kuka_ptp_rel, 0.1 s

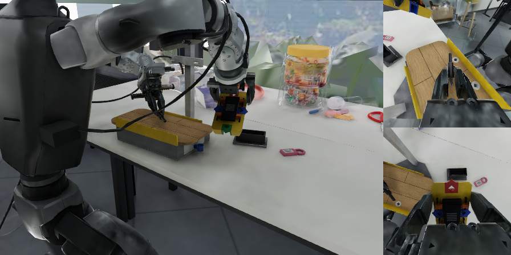R joints -109 -106 102 -16 95 43 10, 290 -245 145, 55 23 -80, 40 -91 1, 64. L joints -78 36 -78 20 -50 0 -62, 235 -60 89, -40 -74 -54, -89 45 4, 10. Camera -289 -607 359, 71 59 -38, 64 -77 0

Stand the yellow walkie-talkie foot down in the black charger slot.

R: PTP_REL {A1 2.25, A2 -0.83, A3 1.41, A4 -0.14, A5 -0.96, A6 -6.97, A7 0.65}
R: GRIP(23.2)
L: PTP_REL {A1 0.46, A2 0.19, A3 -0.39, A4 -0.55, A5 0.28, A6 0.32, A7 1.00}
L: GRIP(0.0)
